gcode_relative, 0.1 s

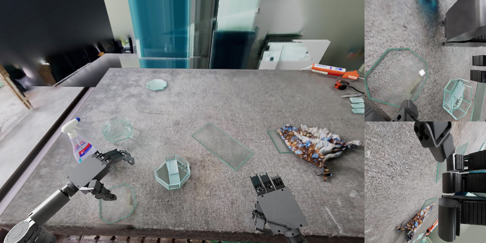R 335 -279 114, 58 -13 -81, -79 17 -59, 0, tips -61 -86 116, -59 -93 117, -31 -93 94, -6 -90 64. L 393 261 102, -6 -35 -94, 99 -15 -1, 123, tips -62 50 146, -92 187 127, -70 213 122, -11 105 32. Base. Camera 58 1 730, 72 0 -69, 0 -100 -1

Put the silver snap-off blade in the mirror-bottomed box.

T1 G91 G1 X2.3 Y4.5 Z0.2 A0.0 B0.3 C0.2 S0.0
T2 G91 G1 X0.0 Y0.0 Z0.0 A0.0 B0.0 C0.0 S123.8
